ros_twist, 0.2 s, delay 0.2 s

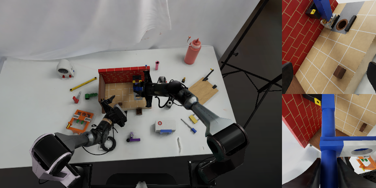R 368 6 205, 36 72 -59, -82 -5 -56, 20. L 325 102 103, 82 -31 -48, -57 -54 -62, 100. Camera -7 -10 940, 42 0 -91, -3 -100 -1

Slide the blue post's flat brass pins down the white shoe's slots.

right_twist: {linear: {x: 0.000, y: 0.002, z: -0.004}, angular: {x: 0.00, y: 0.00, z: 0.00}}
right_gripper: {position: 0.000}
left_twist: {linear: {x: 0.000, y: 0.000, z: 0.000}, angular: {x: 0.00, y: 0.00, z: 0.00}}
left_gripper: {position: 0.100}
